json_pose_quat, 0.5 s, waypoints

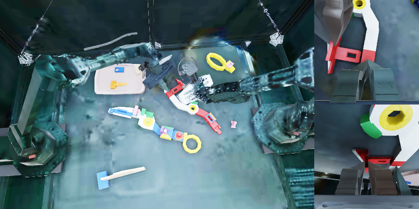R 207 -119 30, 58 31 -76, -50 87 -3, 6. L 203 -45 26, -41 -35 -84, -65 76 0, 0. Camera -168 27 795, 37 -3 -93, -9 -100 -1
{"right": {"position": [0.207, -0.119, 0.030], "rotation": [0.340, -0.246, 0.905, 0.077], "gripper": 0.006}, "left": {"position": [0.203, -0.045, 0.026], "rotation": [0.264, 0.330, -0.901, 0.098], "gripper": 0.000}}

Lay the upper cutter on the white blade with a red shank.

{"right": {"position": [0.194, -0.102, 0.028], "rotation": [0.332, -0.250, 0.906, 0.084], "gripper": 0.000}, "left": {"position": [0.207, -0.040, 0.018], "rotation": [0.260, 0.335, -0.901, 0.091]}}
